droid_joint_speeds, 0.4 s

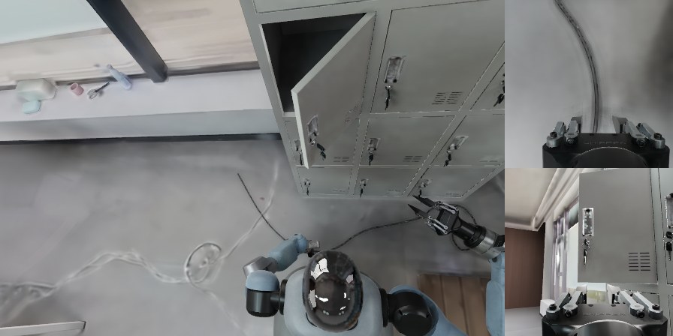R joints -107 39 99 127 89 -16 -57, 294 -231 983, 45 86 24, 88 -47 0, 30. L joints 45 -74 29 -44 19 13 29, 263 91 22, 2 -26 -97, -100 -9 0, 44. Camera 4 1 1953, 36 25 -90, 10 -97 -23

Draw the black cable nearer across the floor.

[0.00, 0.00, 0.00, 0.00, 0.00, 0.00, 0.00, 0.70, -0.02, -0.06, 0.00, 0.12, 0.00, -0.05, -0.02, 0.58]
